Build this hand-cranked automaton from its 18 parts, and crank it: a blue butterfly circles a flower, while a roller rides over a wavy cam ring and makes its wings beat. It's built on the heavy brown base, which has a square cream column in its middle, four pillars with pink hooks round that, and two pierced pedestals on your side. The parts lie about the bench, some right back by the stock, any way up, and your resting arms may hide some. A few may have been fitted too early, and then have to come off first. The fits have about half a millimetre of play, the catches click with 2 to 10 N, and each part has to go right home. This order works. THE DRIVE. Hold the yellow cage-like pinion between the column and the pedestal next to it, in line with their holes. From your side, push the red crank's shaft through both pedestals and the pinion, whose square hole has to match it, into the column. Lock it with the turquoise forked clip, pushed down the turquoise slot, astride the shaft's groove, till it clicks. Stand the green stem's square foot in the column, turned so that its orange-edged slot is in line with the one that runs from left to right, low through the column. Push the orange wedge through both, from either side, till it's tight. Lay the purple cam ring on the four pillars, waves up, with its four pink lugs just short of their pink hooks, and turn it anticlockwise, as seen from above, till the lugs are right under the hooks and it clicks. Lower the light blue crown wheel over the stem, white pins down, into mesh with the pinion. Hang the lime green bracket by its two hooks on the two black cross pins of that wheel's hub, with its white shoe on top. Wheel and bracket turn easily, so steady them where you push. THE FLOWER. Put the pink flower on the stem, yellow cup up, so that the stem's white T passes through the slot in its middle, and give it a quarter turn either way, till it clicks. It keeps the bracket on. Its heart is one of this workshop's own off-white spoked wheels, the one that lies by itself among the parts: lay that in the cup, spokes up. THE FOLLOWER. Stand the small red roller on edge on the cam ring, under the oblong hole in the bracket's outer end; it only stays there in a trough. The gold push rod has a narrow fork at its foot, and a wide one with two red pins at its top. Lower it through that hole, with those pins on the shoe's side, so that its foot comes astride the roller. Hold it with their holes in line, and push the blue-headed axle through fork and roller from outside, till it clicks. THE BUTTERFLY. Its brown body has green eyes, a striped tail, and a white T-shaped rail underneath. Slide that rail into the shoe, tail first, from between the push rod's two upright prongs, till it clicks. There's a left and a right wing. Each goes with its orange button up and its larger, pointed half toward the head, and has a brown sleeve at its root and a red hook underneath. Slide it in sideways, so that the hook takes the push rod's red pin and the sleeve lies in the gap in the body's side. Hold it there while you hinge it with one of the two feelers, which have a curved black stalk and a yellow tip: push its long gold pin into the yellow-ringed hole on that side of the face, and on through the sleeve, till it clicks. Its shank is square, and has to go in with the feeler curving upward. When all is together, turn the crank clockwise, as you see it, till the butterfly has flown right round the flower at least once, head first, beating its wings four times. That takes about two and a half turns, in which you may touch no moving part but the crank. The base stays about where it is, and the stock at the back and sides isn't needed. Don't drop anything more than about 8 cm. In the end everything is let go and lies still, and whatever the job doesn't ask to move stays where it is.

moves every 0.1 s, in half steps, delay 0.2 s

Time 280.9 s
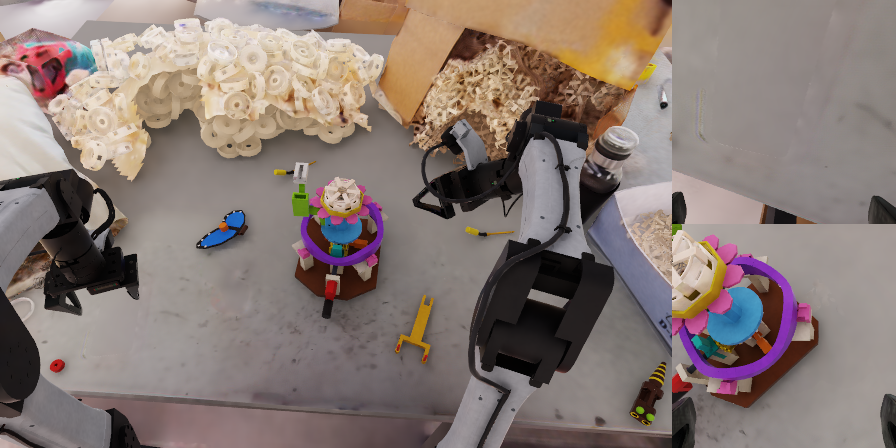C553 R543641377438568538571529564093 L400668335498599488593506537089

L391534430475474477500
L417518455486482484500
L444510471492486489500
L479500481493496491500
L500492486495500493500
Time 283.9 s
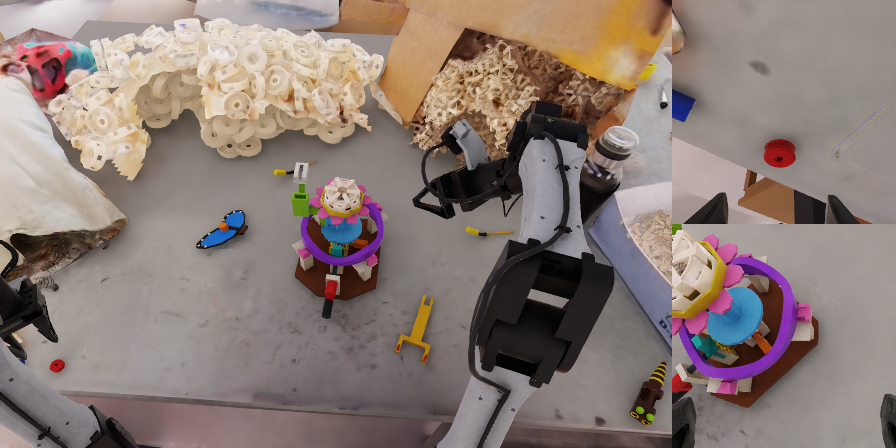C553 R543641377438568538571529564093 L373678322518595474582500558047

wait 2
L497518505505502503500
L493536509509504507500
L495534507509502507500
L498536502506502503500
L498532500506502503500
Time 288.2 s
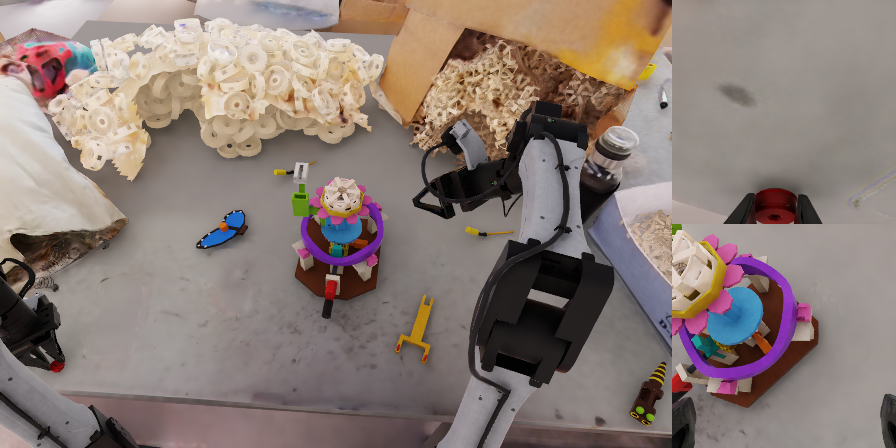C553 R543641377438568538571529564093 L375688319518595475582499557021

hold
L506486497500500498490
L513474492497502494490
L529456506506512487490
L543442522514520482490
L574436554533540473490
L601434577550558467490
L628442597563574459490
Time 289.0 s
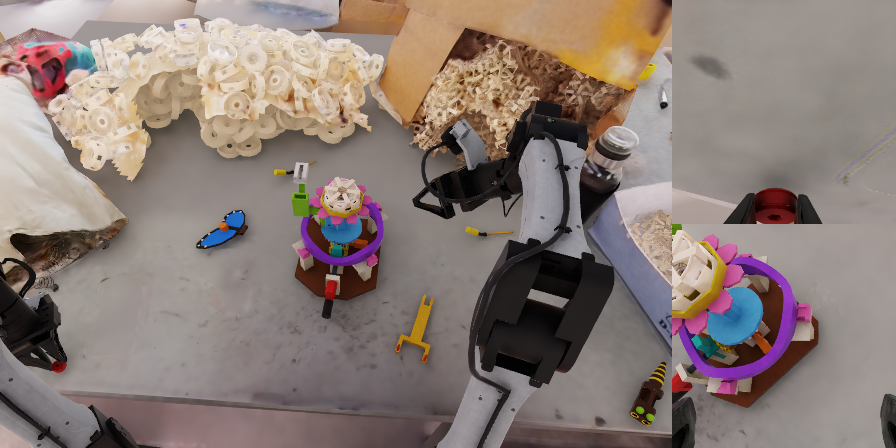C553 R543641377438568538571529564093 L379686319522594475585494552021

L640452606571582456490
L650458605572586452490
L654460604574586451490
L654456604578586451490
L654454606580584449490
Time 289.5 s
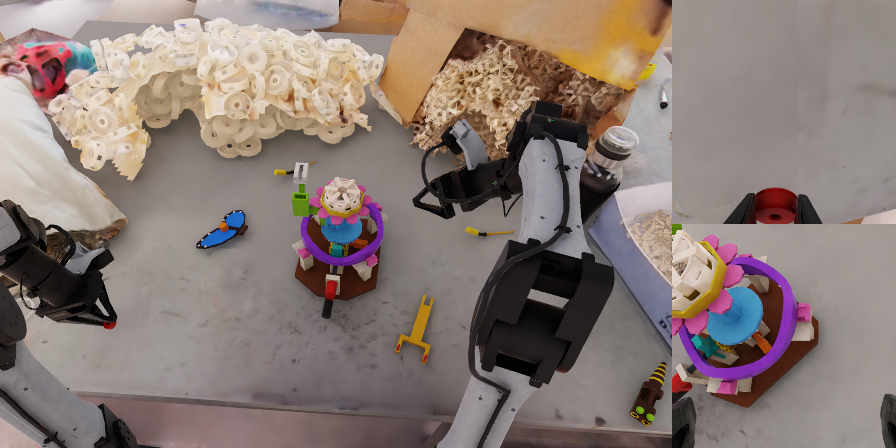C553 R543641377438568538571529564093 L401679337537593493593463500021

L652450608584584448490
L651450613583582446490
L652450610585580444490
L654448606585578440490
L653444600584574438490
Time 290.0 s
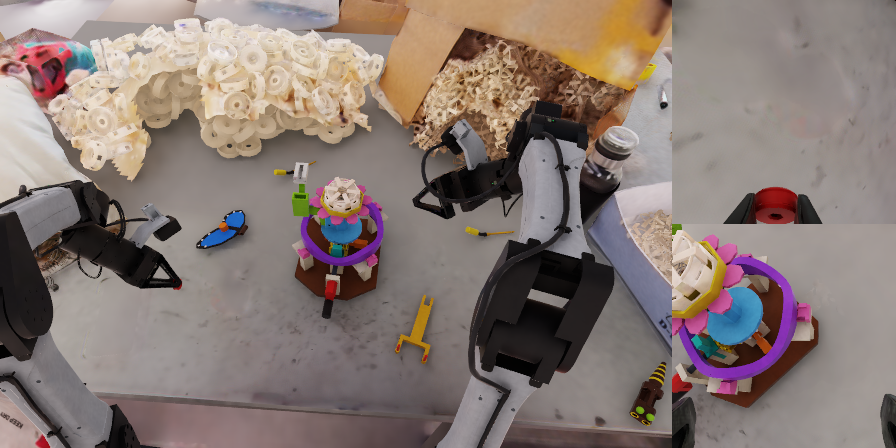C553 R543641377438568538571529564093 L429674354561579502562454437021

L653440598584572434490
L650438590580566433490
L647438583573562431490
L633444573564552437490
L622450564555544442490
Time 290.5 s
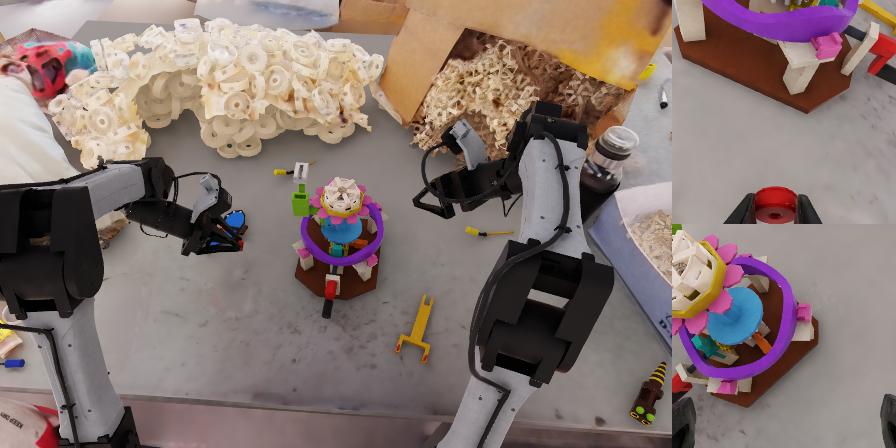C553 R543641377438568538571529564093 L457670373583555497511479403021

L597458545538530456490
L577466532526518466490
L550472509513510478490
L533476504508504483490
L521478503504502487490
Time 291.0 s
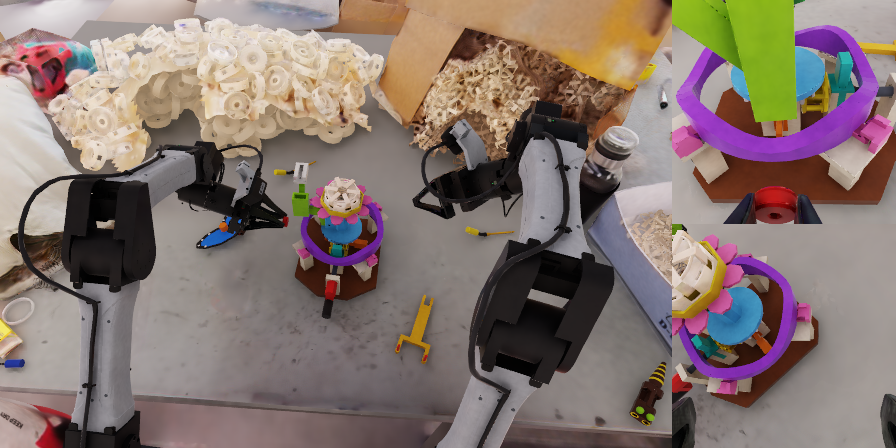C553 R543641377438568538571529564093 L476668384592537488484507401021

L516480502502502488490
L514480500500502488490
L512480500498502488490
L512480500498500488490
L512480500498500488490
L510482499499500490490
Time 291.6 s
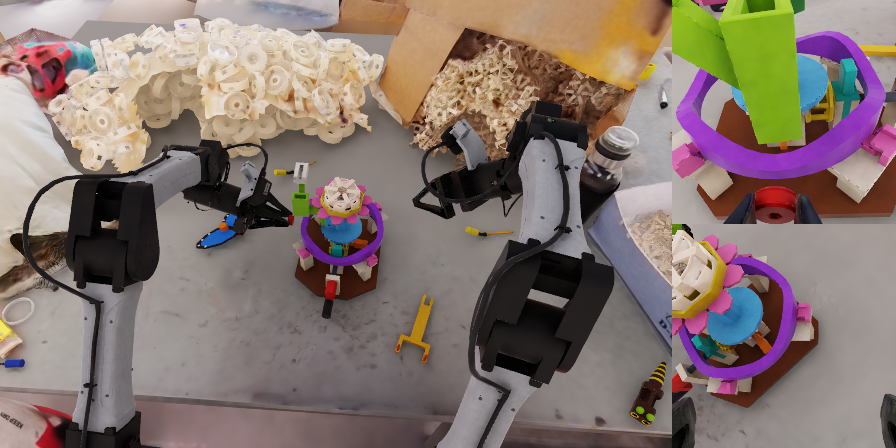C553 R543641377438568538571529564093 L478668384592536488483510402021

L506488499499500492490
L504492499
L504496499
hold
hold
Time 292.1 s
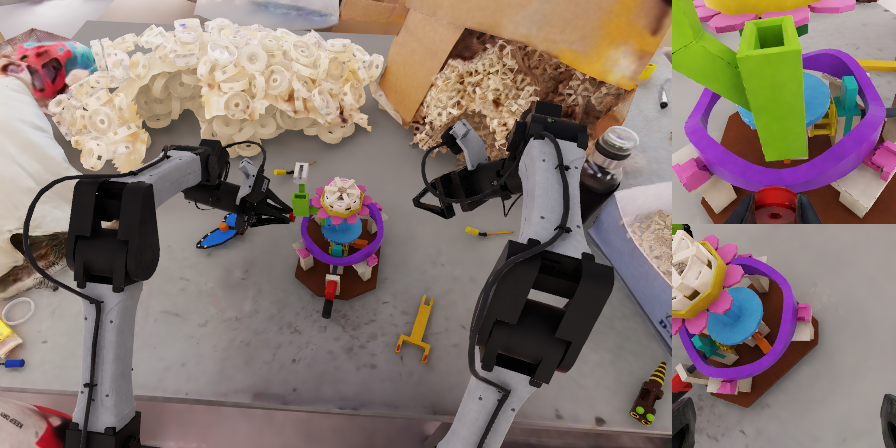C553 R543641377438568538571529564093 L479666385594531488484510402021

hold
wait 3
L502500498500502502490
L505498495
L511498494502504502490
L516496496
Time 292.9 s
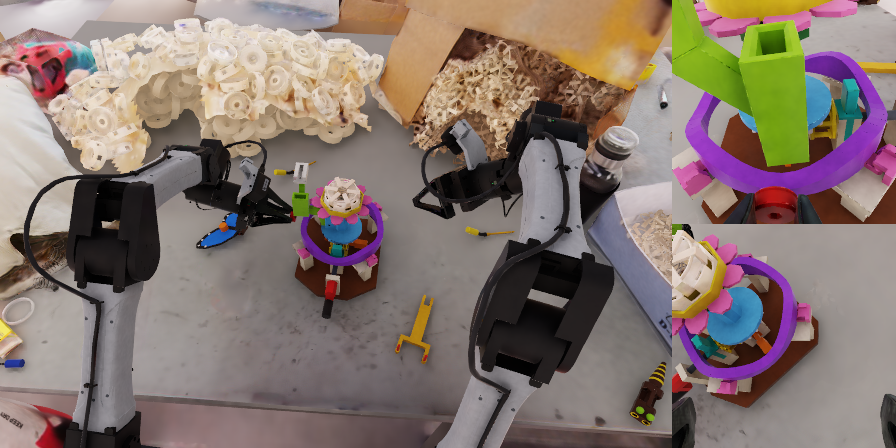C553 R543641377438568538571529564093 L479665385594531488484510402021

L518498498504504501490
L516498500504504501490
L514500502504504501490
L512502502
L511506505502504502490
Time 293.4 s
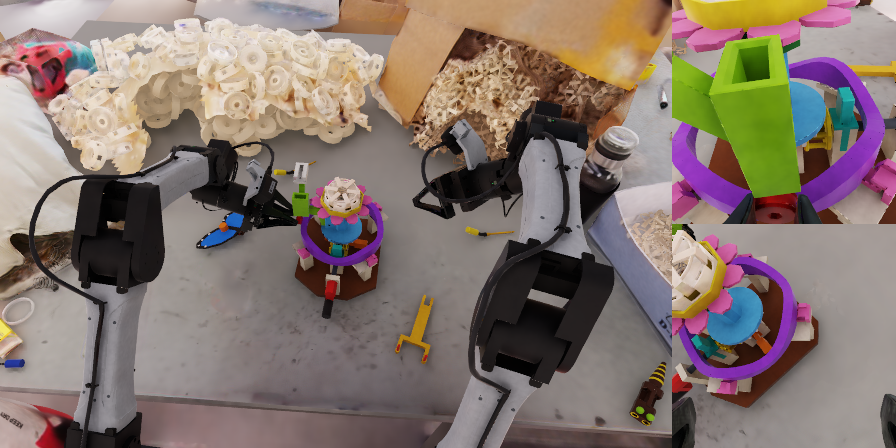C553 R543641377438568538571529564093 L483665383594531485481511402021

L507510505
L503510506
L498510502
L498508502
L498508502
